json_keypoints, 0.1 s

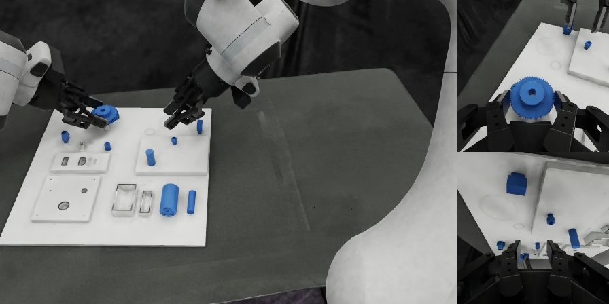R 588 -16 81, 3 70 -71, -100 6 1, 38. L 651 146 57, 13 -71 -69, -98 -19 1, 58. Camera -120 -5 707, 67 -13 -73, -18 -98 1
{"right": {"points": [584.4, -99.9, 166.1, 617.0, -17.3, 80.4, 559.4, -14.1, 80.9]}, "left": {"points": [634.9, 230.7, 140.0, 612.9, 138.4, 57.0, 689.1, 153.4, 56.5]}}

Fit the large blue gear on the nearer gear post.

{"right": {"points": [557.0, -115.7, 164.7, 594.2, -34.3, 79.7, 536.7, -28.6, 79.7]}, "left": {"points": [625.3, 230.1, 133.5, 628.1, 141.4, 50.7, 664.3, 150.4, 50.6]}}
